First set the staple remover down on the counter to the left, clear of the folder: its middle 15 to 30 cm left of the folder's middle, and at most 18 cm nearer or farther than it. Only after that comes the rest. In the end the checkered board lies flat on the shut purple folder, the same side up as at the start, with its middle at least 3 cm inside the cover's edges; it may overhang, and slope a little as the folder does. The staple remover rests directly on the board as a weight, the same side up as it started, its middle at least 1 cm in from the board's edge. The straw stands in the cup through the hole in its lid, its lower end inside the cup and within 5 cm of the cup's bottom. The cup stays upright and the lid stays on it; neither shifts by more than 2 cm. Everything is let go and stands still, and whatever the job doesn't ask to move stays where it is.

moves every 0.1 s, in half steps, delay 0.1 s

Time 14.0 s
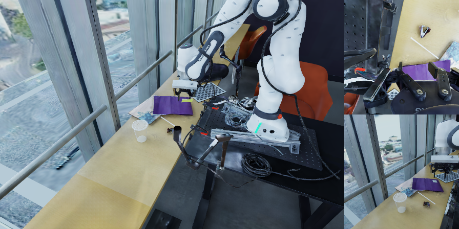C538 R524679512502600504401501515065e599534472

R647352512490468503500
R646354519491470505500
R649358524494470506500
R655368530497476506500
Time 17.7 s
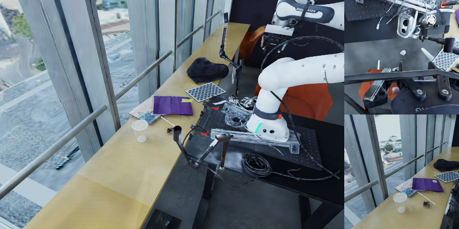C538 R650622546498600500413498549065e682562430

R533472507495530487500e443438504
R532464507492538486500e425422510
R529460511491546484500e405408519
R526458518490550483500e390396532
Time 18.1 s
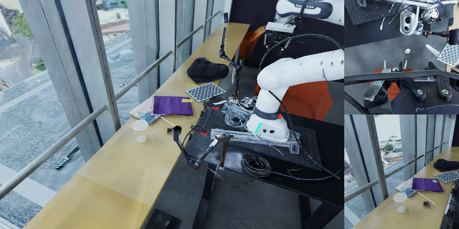C538 R655617546503600499421503561065e675555430

R524462526489554481500e375390547
R519468538487558480500e364388569
R515480551487562480500e357390592
R511494565485564481500e355398618
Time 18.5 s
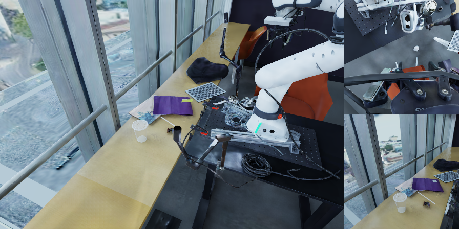C538 R658611548509599492440512579065e659543435

R506514577483564482500e357410642
R502536586481566483500e365426665
R498560595479566487500e380444686
R497588600476566490500e399466705
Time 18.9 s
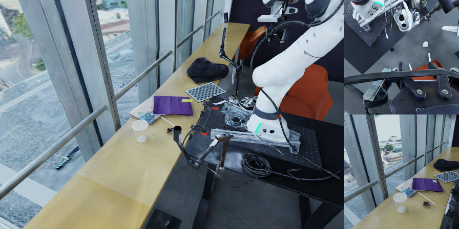C538 R658614557511597480467522592065e642532453

R496616603476566493500e423490719
R494644604474568499500e452516729
R492670601472568504500e480542731
R488692594472570511500e511566728
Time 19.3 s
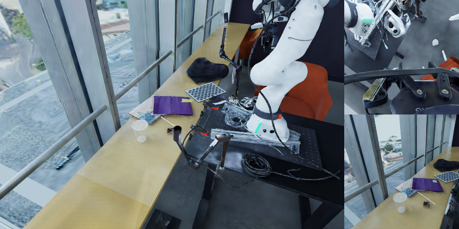C538 R656633569503594465497535594065e633532481

R484708587470572517500e540590718
R477718577472574523500e567612701
R466722567470576528500e591630678
R458720560470578533500e609646654
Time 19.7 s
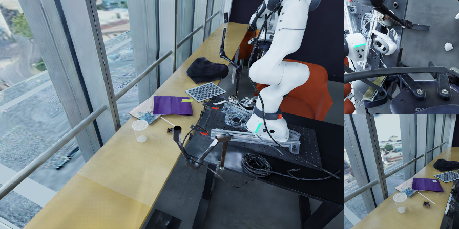C538 R653665577478586454524550583065e639544510

R449712556470582537500e623658626
R440698557470584540500e631668599
R434678558472586543500e633674570
R432658563471586546500e632676543
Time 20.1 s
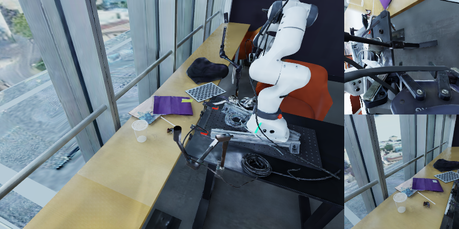C538 R646693581448573456539567564065e653563525

R436634570472586548500e625676519
R444612577472584548500e616674499
R453590584472582548500e605668483
R466570588473578550500e591660470
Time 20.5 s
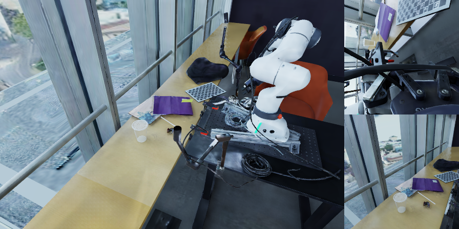C538 R635715588415548479540586533065e673590529

R480554591475576549500e579652461
R493542591475570546500e564640455
R502532586476564543500e552626453
R510524579479556539500e539612455
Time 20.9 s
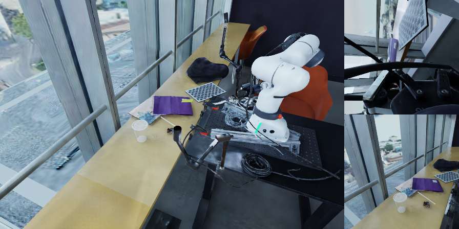C538 R633723598403524508525596512065e684609523

R515518572481550536500e528594459
R518514561483542530500e518578467
R517510550486532524500e511558475
R512506537488522516500e505538484
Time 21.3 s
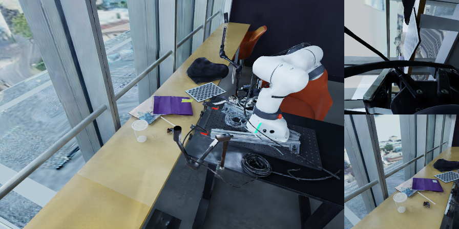C538 R636725605404509528510599502065e688622517

R505502529491512508500e501522493
R500500521491506505500
R498498517492504502500
R498500513491502500500
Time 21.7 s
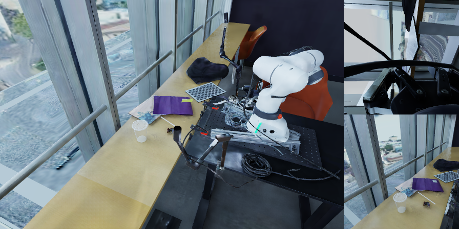C538 R637725608406505532506600501065e689625516

R498500508491502500500
R497502506491502500500
R497502506491502500500
R497502506491502500500
R497502506493502499500
R497502506493502499500
R497502506493502499500
R497502506493502499500
R497502506493502499500
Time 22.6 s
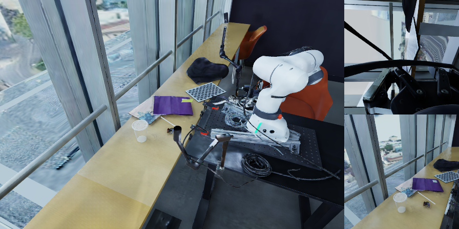C538 R637725608406506533506600500065e689626516

R496502505493500499500
R497500502
R496500497
R496502497
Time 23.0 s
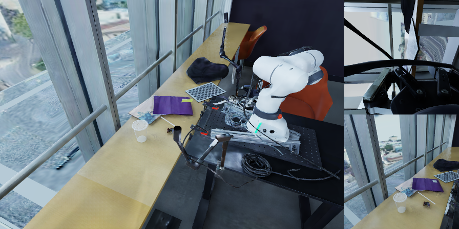C538 R637725609406506533506600498065e689626516

R496502497
R496502497
R496502497
R496502497
R471512505499498498486
R444524515499498498486
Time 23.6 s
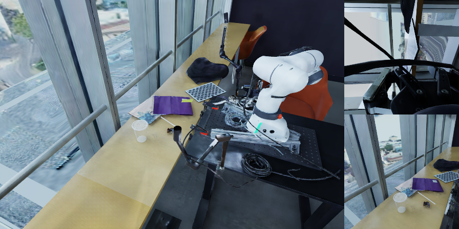C538 R637725610406506533506600498063e688626516

R413534526500498500488
R396542531
R397540533e443526550
R409536535e441522551
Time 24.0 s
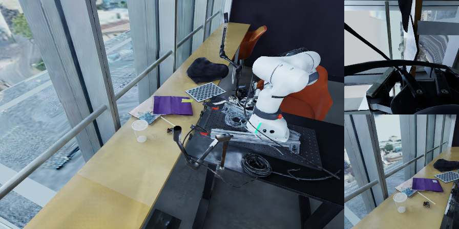C538 R622730613406506532505600496051e684629520

R426528535
R439522530504500495500
R447518528504500495500
R448514527504502495500
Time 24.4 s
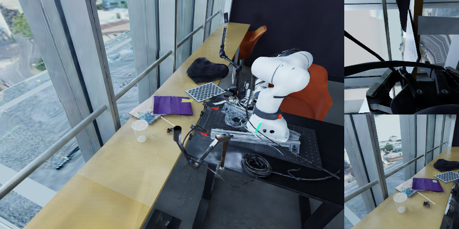C538 R611733617405506532505600495051e678632525

R466510521505502497500e466500526
R483508514506502499500e473500522
R498508508505500497500
R505506502505500497500
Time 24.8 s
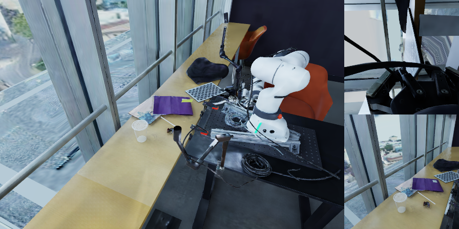C538 R605734620406507533505600495051e674632528

R509502500505498497500
R508500498506498499500
R506500499506498499500
R505500497506498499500
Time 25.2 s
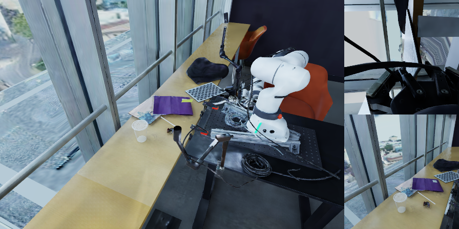C538 R605734620406507534506600495051e673632528

R505500497506498499500
R505500497506498499500
R505500497506498499500
R503500496506498499500
R503498496
R500496496
R498494497
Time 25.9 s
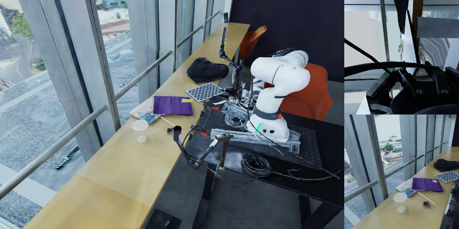C538 R606735620406507534506600496051e673632529

R498494497
R500494496
R500494496501496502460
R501494497500496500460
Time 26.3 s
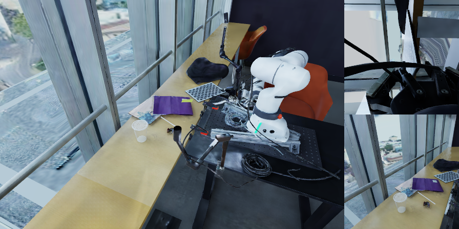C538 R606735620406507534506600497050e673632529

R501496497500498500460
R499496498500498500462
R499496498500498500471
R501496497500498500480
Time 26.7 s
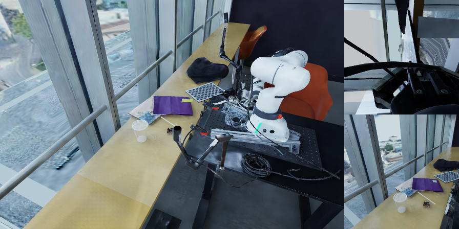C538 R606735620406507534506600497012e673632529

R501496497500498500488
R502506495498498497492
R502506495498498497492
R502506495498498497492
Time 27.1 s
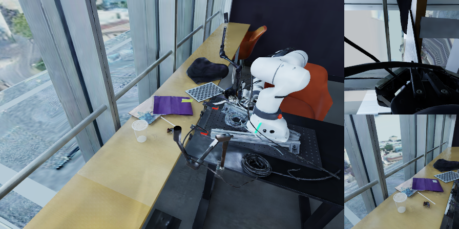C538 R606733620406505534504600498009e673631529

R502506495
R502506495
R502506495
R502506495
R498472497500498500492
R495438496501498502492
R491400496503498505492
R488368495503498510492
R471358484504496511492e530388497
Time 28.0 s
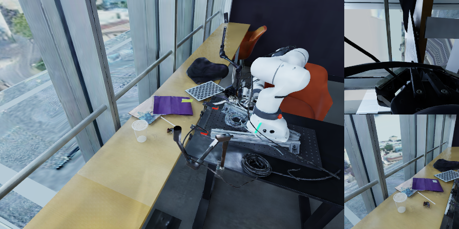C538 R605726621405505532505600498009e674626530

R452356472503494514492e528390493
R420384451502488512492
R398414436503484510492
R382440428501480506492
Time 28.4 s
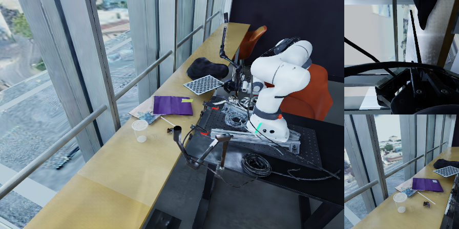C538 R597712617404502526502600499009e674615531

R376460430502480503492
R374470435503480501492
R375472440503480498492
R375472441503478498492
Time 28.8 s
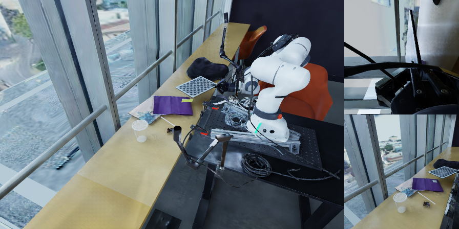C538 R582711607401501517501600498009e671611534

R377470440503478498492
R379470439503478498492
R379470439503476498492
R379470439505476497492
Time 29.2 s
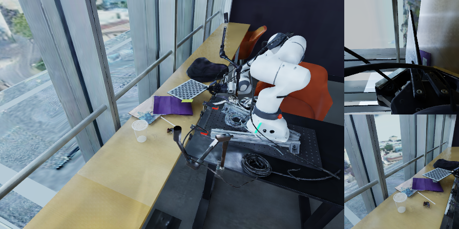C538 R562711597400503504503600497009e664610538

R380472441505476497492
R393478448505478497492
R407482456505482497492
R432496472504488495492
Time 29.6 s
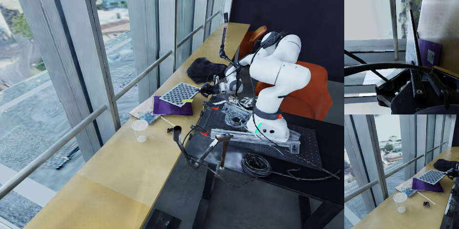C538 R546712588400506493506600498009e656609541

R453506485503492494492
R469514497505496493492
R477520504504498491492
R482512505
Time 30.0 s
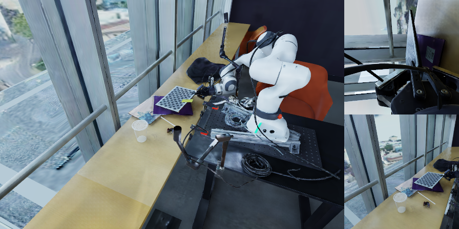C538 R541715585401512490512599500009e652609543

R485500506
R486492508
R487488510
R487488510
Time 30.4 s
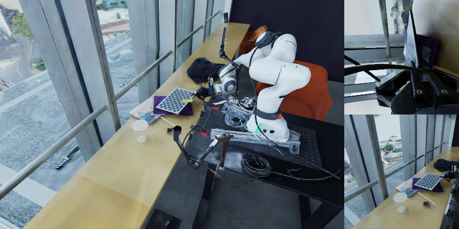C538 R541718585402515490515599500009e651609543

R487488510
R487488510
R487488510
R486488508
R490492506
R494494506
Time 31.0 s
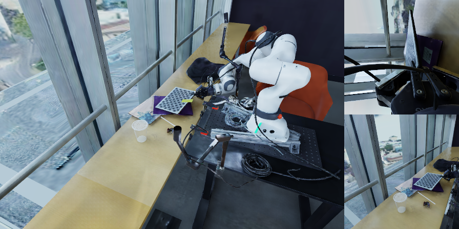C538 R540717586402515489514599502009e650610544

R497496504
R500496504
R499496503
R499496503
R499496503
R499494503
R499494503
R500494504
R502496503
R502496503
R501496502
R501496502
R499498503497502499540
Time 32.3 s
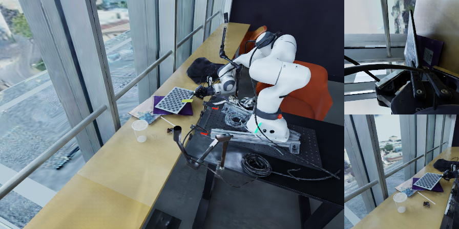C538 R539717586402514489514599502009e650610544

R499500503498502497540
R497502502498502492540
R496506500500502488540
R495508496500502484540
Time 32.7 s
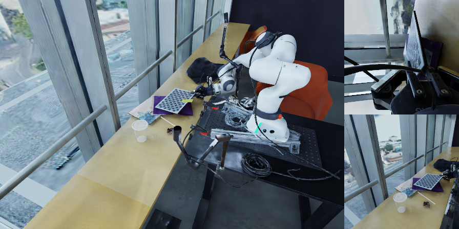C538 R539717587402516490516599502032e650610544

R493508492499500482540
R495506487498500480540
R497502486498498480537
R499498487498498480528
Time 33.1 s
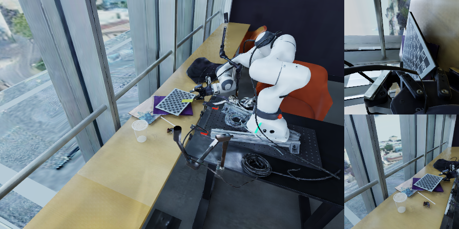C538 R537720588403522491522597503065e649609544

R502496487499498482519
R505494488498500485511
R510496490498500488500
R561500494497502483500
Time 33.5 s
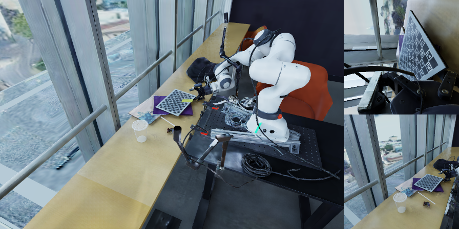C538 R536721587405528490528596504089e647606544

R611500498499502478500
R651486512497506479500
R676472520498510480500
R686454525496514484500
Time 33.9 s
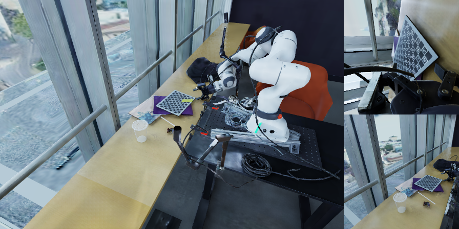C538 R551722592407537494536593504089e651600542

R682440522494514490500
R677434518493514492500
R672434516493514492500
R668434514493512492500
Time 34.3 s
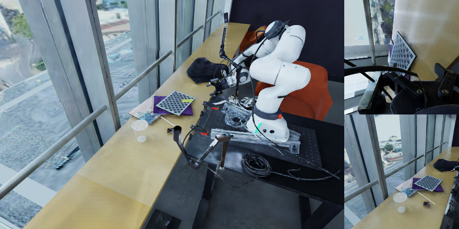C538 R578716601409541504542591500089e660591537

R664434514496512493500
R660426504500502491500
R660418495505494488500
R646404474514476483500
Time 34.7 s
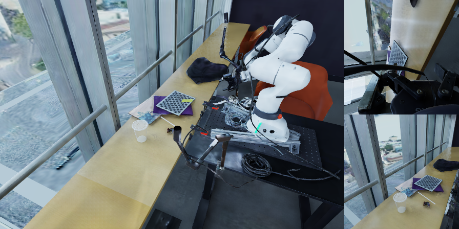C538 R604708606412546509546589500089e666581530

R631392459523460480500
R598390438528446477500
R574394427533438477500
R554400417536432478500
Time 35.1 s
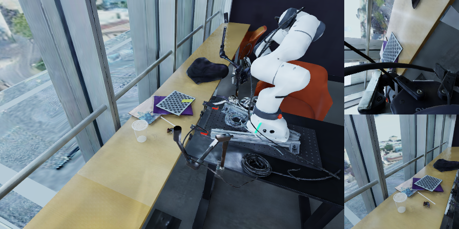C538 R620696603416554499553583519089e667571525

R544406407536430478500
R545408399534430479500
R546408398534430479500
R546406398536430478500
